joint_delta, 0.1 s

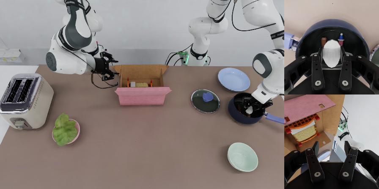R joints -3 0 11 -118 43 85 97, 392 -156 215, -50 61 -61, -81 -9 58, 60. L joints 0 10 11 -118 -1 127 25, 551 561 73, -2 2 -100, -17 -99 -2, 42. Camera 1052 -32 900, -58 1 -81, 0 100 2

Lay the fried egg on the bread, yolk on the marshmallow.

R493543496516594478571501 L501443500512490424501459
